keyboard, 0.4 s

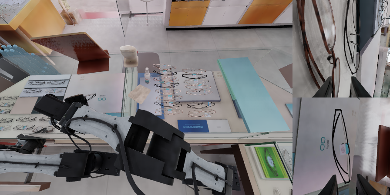R -318 477 214, -39 68 62, -15 -71 69, 22. L -682 733 132, 1 50 86, 8 -86 50, 21. Camera 767, -4 90 44, 100 4 0

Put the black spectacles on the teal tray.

R> a1 f15 w20 x1 L> d2 r16 s15 l1
